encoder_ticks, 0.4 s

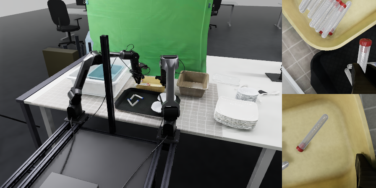R joints 15 115 -81 -8 40 32, 446 -191 57, 33 -1 -94, -18 -98 -6, 8. L joints -43 119 -103 4 66 -10, 360 -5 108, 18 -8 -98, -54 -84 -3, 10. Camera -906 -398 774, 83 24 -50, 28 -96 0
2221,3360,1131,1957,2506,2417,8,1557,3404,881,2093,2797,1931,10

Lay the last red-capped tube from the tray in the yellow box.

2221,3360,1131,1957,2506,2417,2,1566,3406,849,2063,2803,1985,5
